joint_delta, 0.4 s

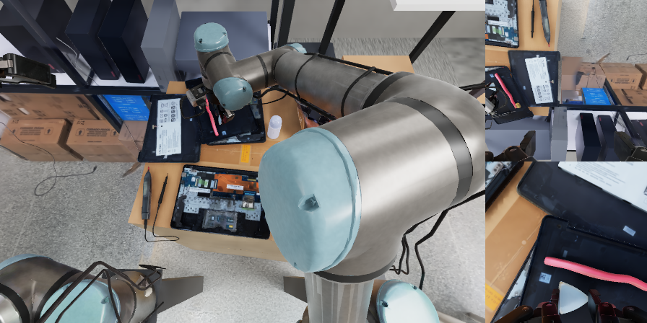R joints 113 -59 91 -123 -90 81, 548 71 56, 0 0 -100, 85 53 0, 36. L joints 73 -127 112 -103 -81 -16, 375 372 420, 48 2 -88, -1 100 2, 88. Camera 76 0 759, 40 0 -92, 0 -100 0

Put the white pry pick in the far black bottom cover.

R500508506487500499487
